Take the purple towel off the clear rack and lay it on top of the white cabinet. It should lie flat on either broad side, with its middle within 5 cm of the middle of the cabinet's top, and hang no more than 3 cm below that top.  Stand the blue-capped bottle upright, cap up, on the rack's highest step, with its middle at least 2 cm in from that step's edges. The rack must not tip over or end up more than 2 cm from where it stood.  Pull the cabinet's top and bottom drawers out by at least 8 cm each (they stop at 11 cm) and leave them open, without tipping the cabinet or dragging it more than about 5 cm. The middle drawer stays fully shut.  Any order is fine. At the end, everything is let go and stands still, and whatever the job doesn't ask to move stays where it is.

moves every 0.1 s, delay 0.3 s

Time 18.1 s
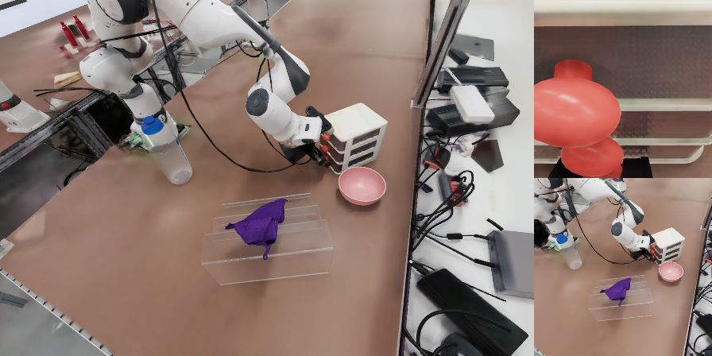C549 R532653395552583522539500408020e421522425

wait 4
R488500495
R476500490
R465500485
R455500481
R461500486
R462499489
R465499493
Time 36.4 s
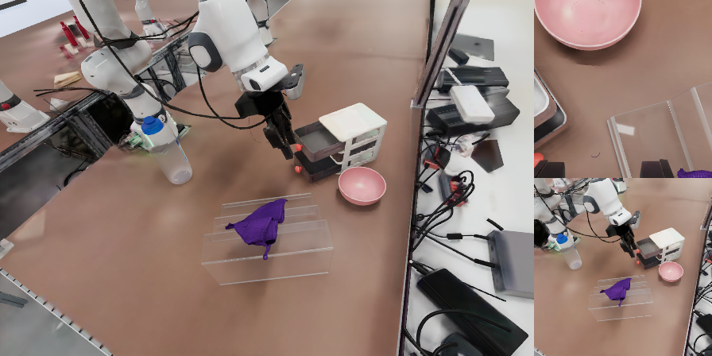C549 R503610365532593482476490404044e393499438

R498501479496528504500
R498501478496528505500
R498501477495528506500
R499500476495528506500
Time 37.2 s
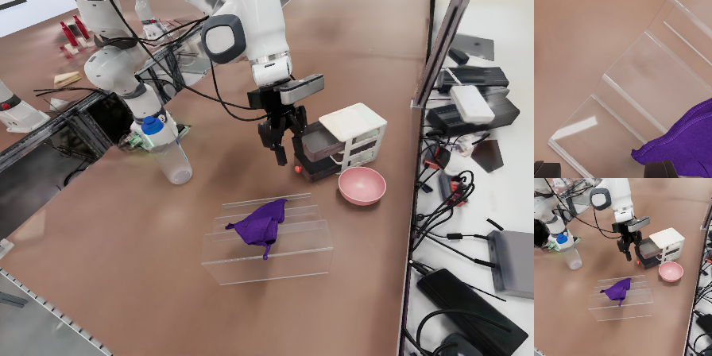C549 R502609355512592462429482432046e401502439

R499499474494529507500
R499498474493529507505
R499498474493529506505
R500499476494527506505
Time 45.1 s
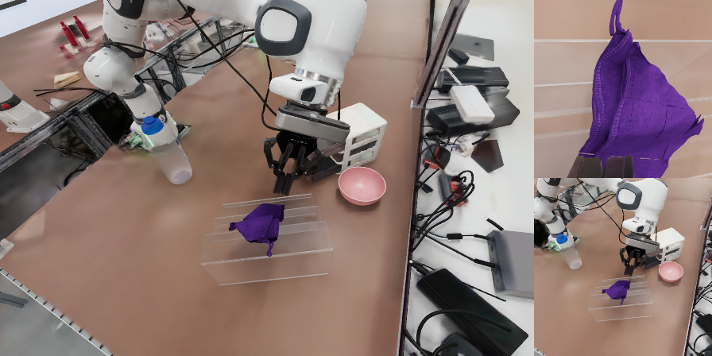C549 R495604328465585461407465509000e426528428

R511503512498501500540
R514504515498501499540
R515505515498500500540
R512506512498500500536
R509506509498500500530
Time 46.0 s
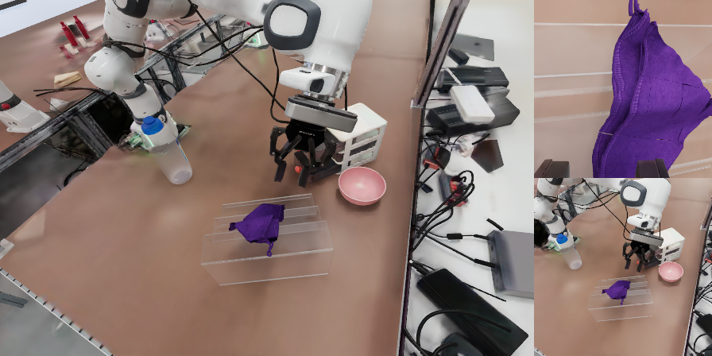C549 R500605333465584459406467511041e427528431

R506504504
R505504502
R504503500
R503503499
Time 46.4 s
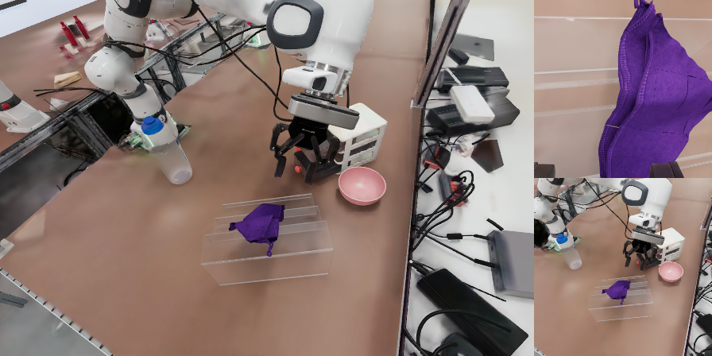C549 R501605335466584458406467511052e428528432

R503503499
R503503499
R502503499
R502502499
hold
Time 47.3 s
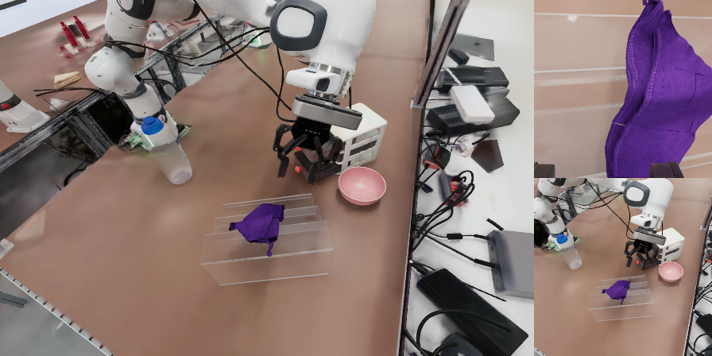C549 R503606335466584457406467511052e429529432

R499500502
R499500502
hold
hold
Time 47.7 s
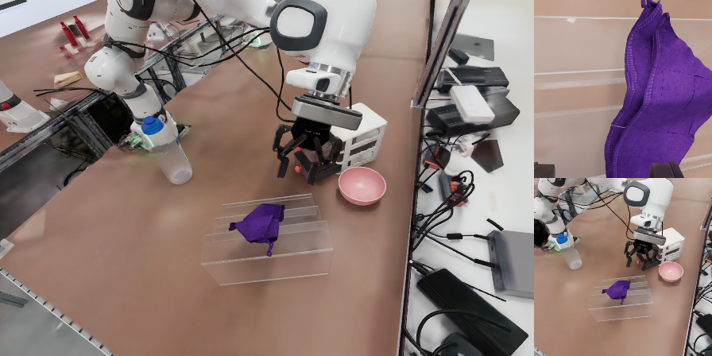C549 R502606335465584458406467511052e429530431

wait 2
R496512492
R493524484
R490534477501500501500
R490542472
R492543471
R495539474
R497533479
R498526484501497499500
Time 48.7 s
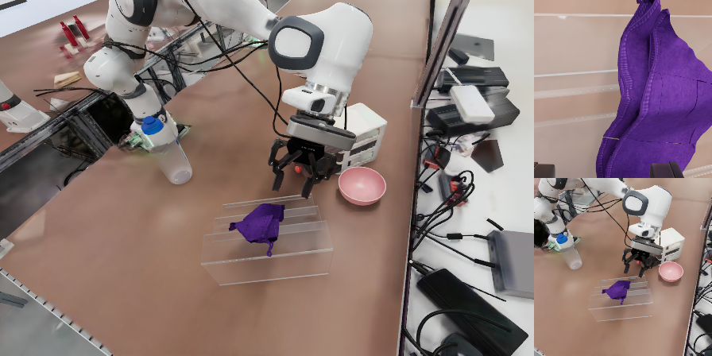C549 R498614330463583459407465513052e430533428

R499521488501497499500
R499516490501497499500
R499514492501497499500
R499512493501497498500
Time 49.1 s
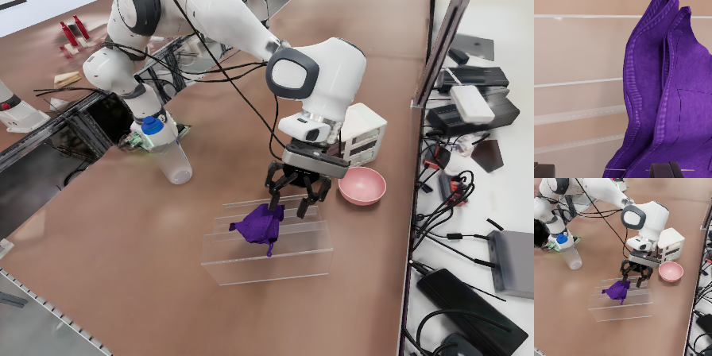C549 R495624324462583459408464514052e431537425

R500510495501497498500
R499509496501497498500
R497510496501497498500
R495510496501497498500
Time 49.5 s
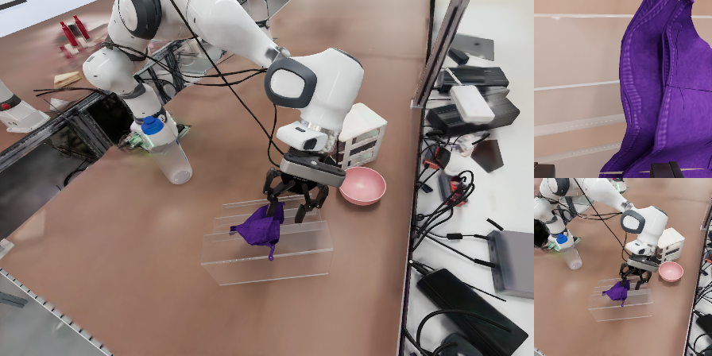C549 R494627322461583459408464514052e431538424

R495510497501497499500
R496507498501497499500
R498504499501497499500
R499503499501497498460
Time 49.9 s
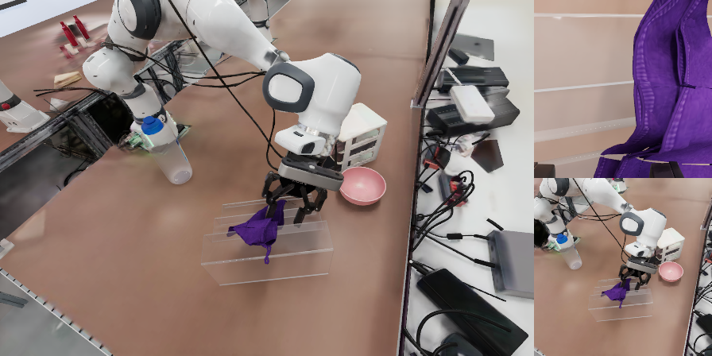C549 R493628321462583459408464514052e431538423

R500502499501497498460
R499502499501497498460
R498501500501498499460
R497499501501498499465
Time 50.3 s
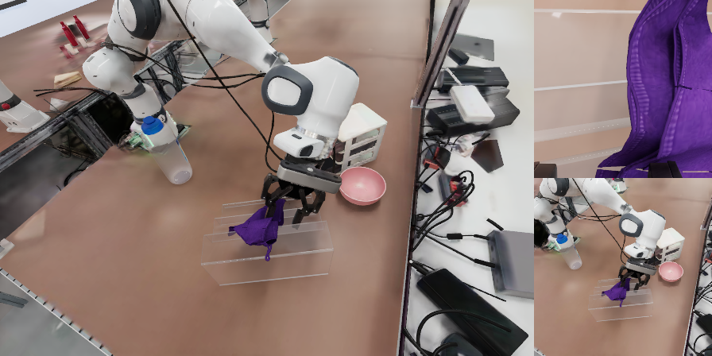C549 R492629321462583459408464514046e431538423

R498498501501499500472
R499499502500500500480
R500500503500500500486
R501503503500500500488
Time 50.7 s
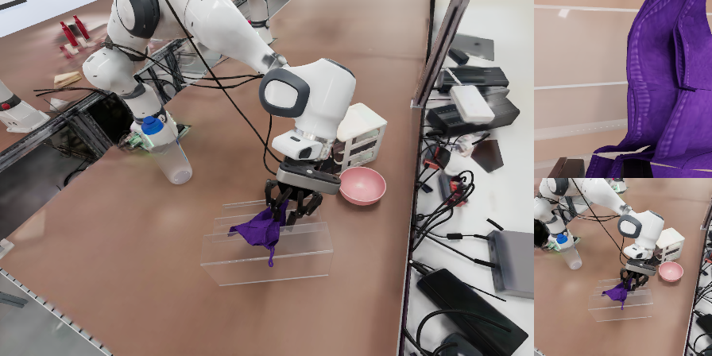C549 R492630320464584459407465511017e430537423

R501503502500500500488
R501503501500500500489
R501503501
R501502501
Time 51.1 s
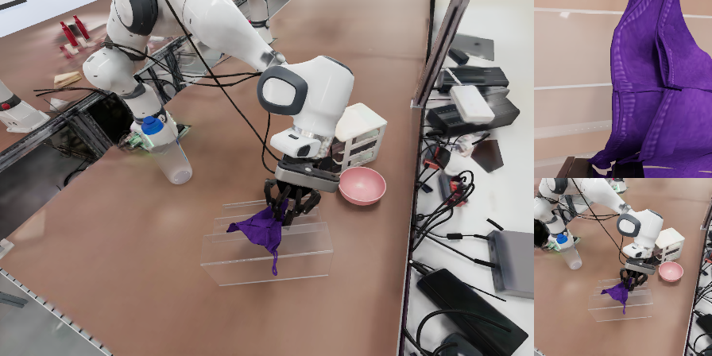C549 R492629320464584459407465511011e430536424

R501502500
R501502500
hold
hold
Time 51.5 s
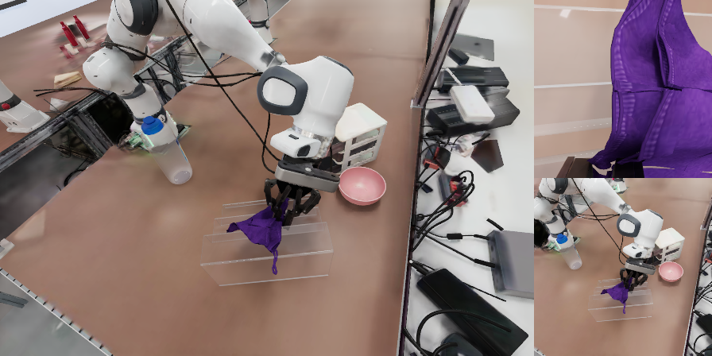C549 R492629320464584459407465511011e430536424

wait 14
R504492503501501500490
R507483507
R509473510
R508463512502501502490
R504449512
R501438511
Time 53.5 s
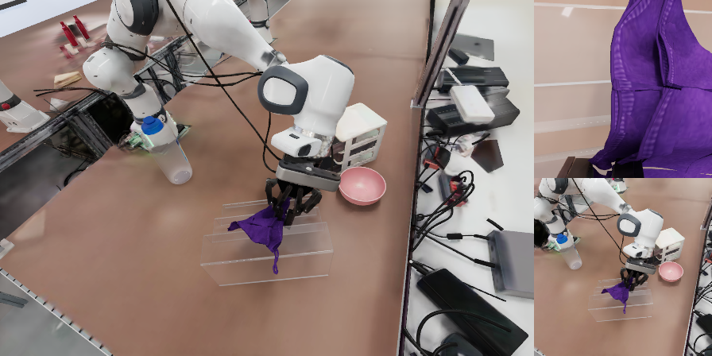C549 R493629321465584459407466511011e430536424

R497431510
R495427510
R492426511
R491426511
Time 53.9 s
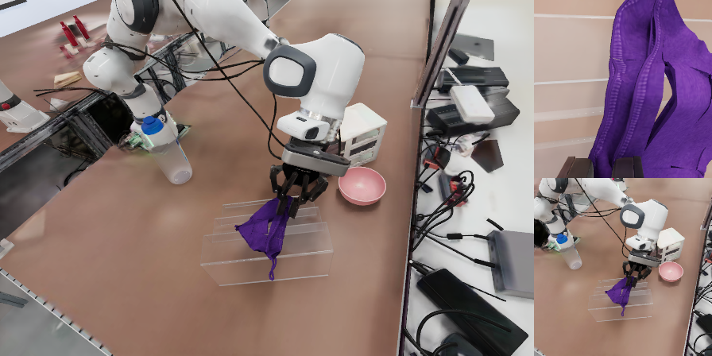C549 R496620324464584460407466511011e430535425

R491443508
R491460504
R490475501
R490484500499500503490
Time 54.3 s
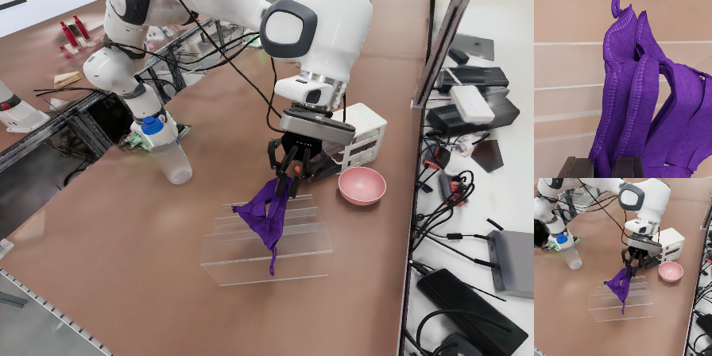C549 R497603327465585461406466511010e427530427

R490485500499500503490
R490485500
R491485500
R493487500
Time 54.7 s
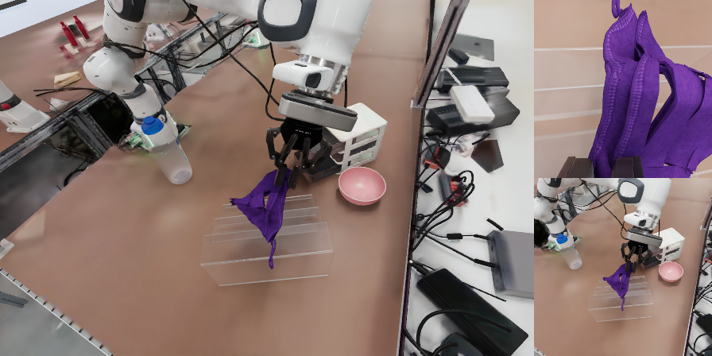C549 R497599328465585461406467510010e427529427

R496490500
R498495500
hold
R500502500
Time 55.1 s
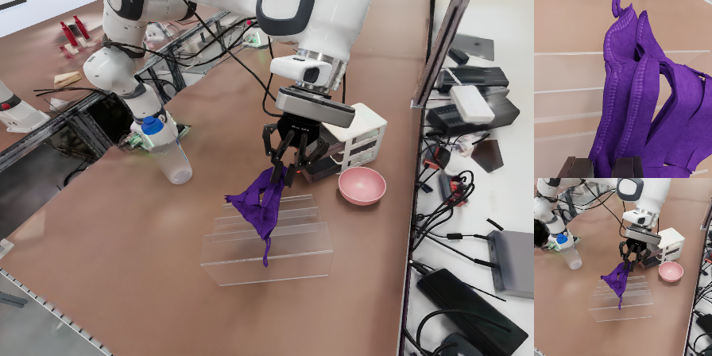C549 R495596328463584460407465511010e426528428

R500503500
R500503500
R500503500
R500503500
R500502500
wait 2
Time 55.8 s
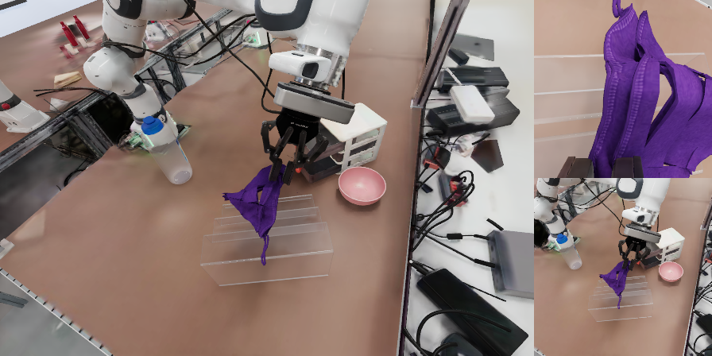C549 R494595328463584460407464511010e426527428

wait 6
R506497506500492499490
R511493514499483499490
R514490522499476499490
R513487530500473499490
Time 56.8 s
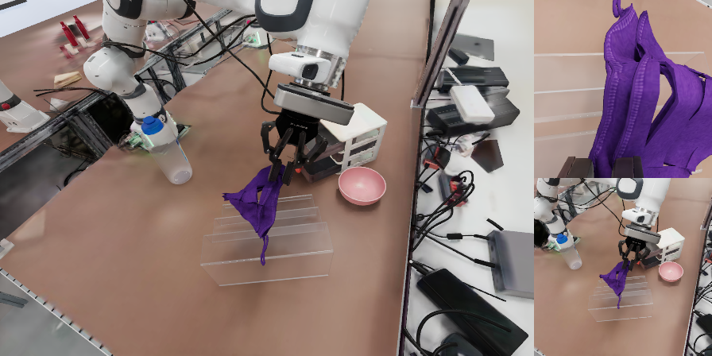C549 R495595328463584460407464510010e426527428

R510487534501472499490
R508487535501472499490
R507489534501472499490
R506490533501471498490
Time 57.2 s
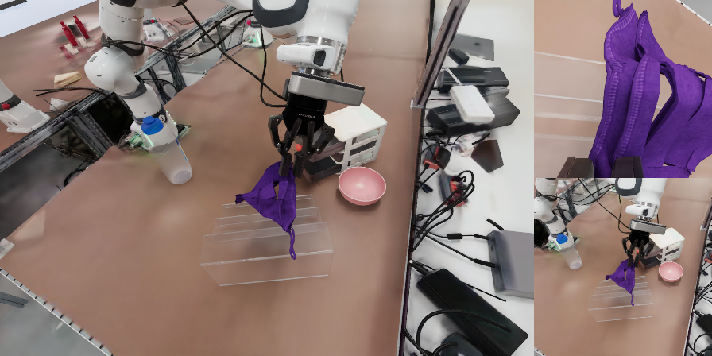C549 R501593331473582450407464491010e422520433

R507491533501471498490
R507491532501471499490
R507490532501471499490
R508490532500471499490
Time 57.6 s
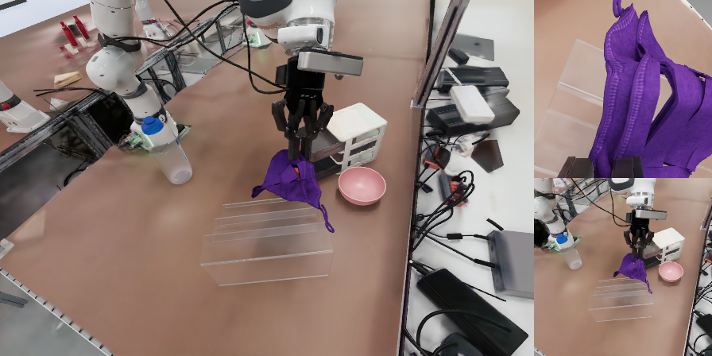C549 R507589339489581443413464466010e414510439

R508490531500471499490
R509491531499471499490
R509491530499471499490
R509491529499472499490
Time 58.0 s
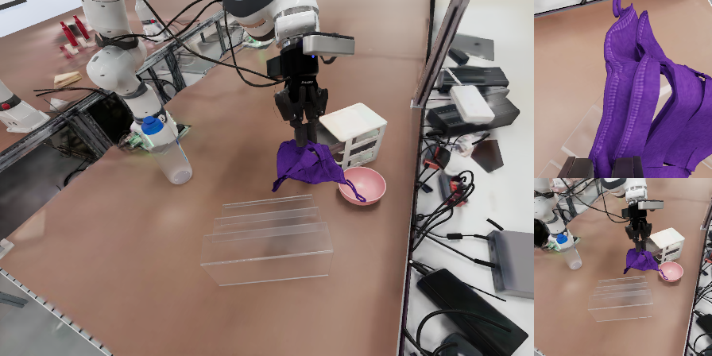C549 R512587347506581441426464443010e405504442

R510492528499472499490
R510492526499472499490
R510492525499472498490
R511493525499472498490
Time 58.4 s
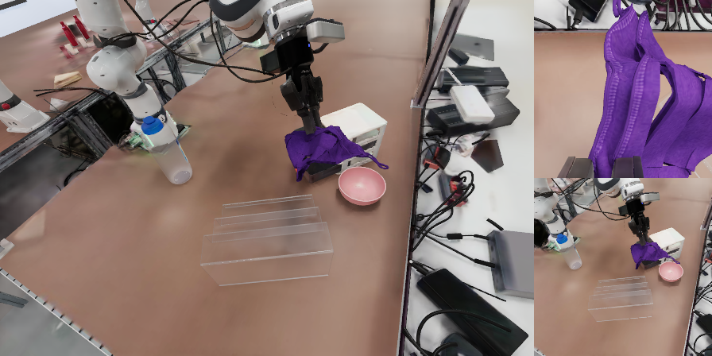C549 R517586356523580444446463425010e398500443

R511494526499472498490
R512494526499472499490
R512494526499473499490
R513494524499473498490
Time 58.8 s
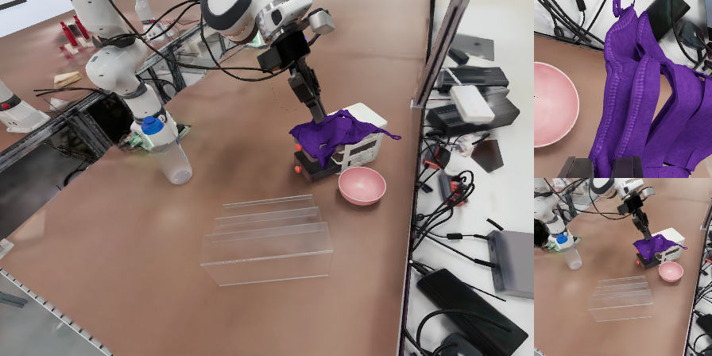C549 R522585364539578452470461413010e394498443

R513494523499473498490
R513494522498473498490
R513494522498473498490
R514493522498473497490
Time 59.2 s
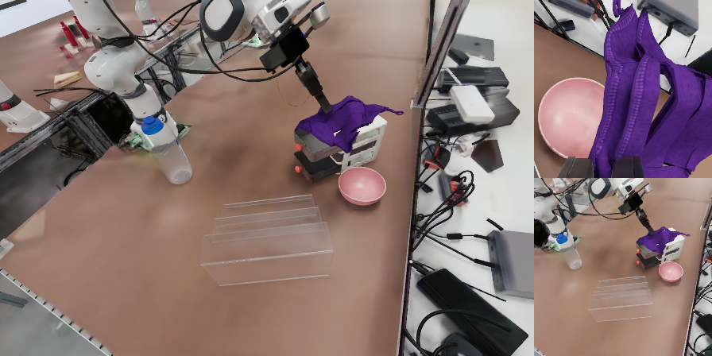C549 R527585373552578465496461408010e392497443

R515493522497473497490
R516493521497473497490
R518492520497473497490
R520492521498472498490
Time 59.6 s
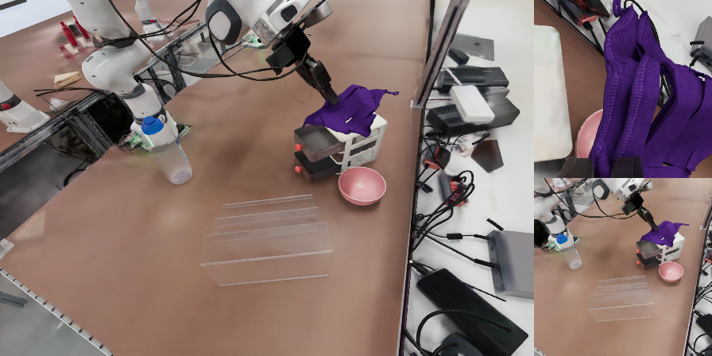C549 R531585382560577480522460411010e392497443

R521494519499472498490
R523497518500472498490
R524501515500472498490
R525505513500472497490
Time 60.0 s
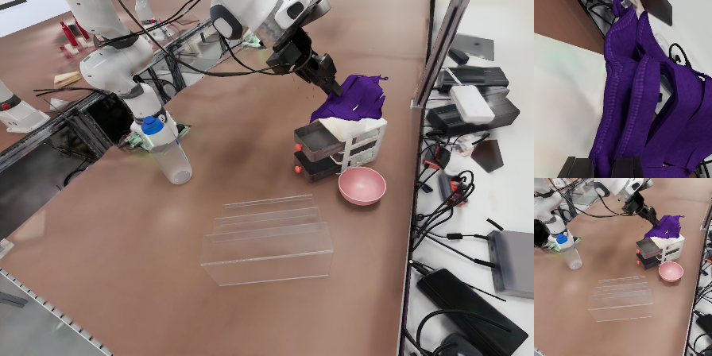C549 R534585391565576495545456422010e392497443

R526515513501479497490
R527525514502487497490
R524522510503493497490
R521528508503497497490
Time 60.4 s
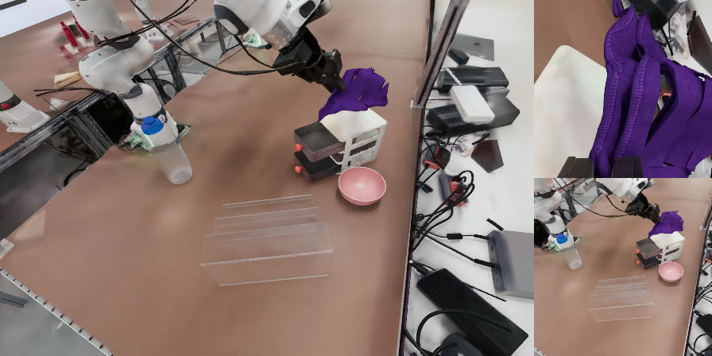C549 R537587397563577511565455439010e394499440

R519527501502499496490
R517527497502501496490
R515519494502501497490
R513516494502502497490
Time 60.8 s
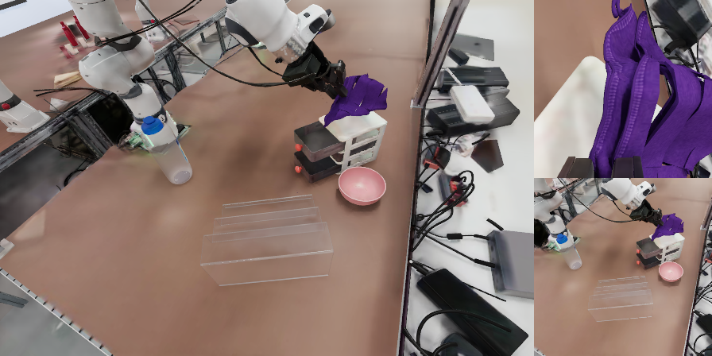C549 R541596403561577518571455446010e399501437

R513512493502502497490
R513510493502502496490
R513510493501502496490
R512508493501502496490
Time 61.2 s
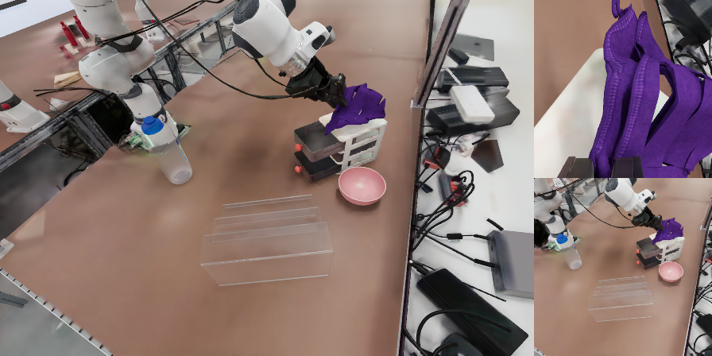C549 R542604404561577518572456446010e403504435

R512507493501502497490
R511506493502502497490
R511506493502502497490
R511506493502502497490
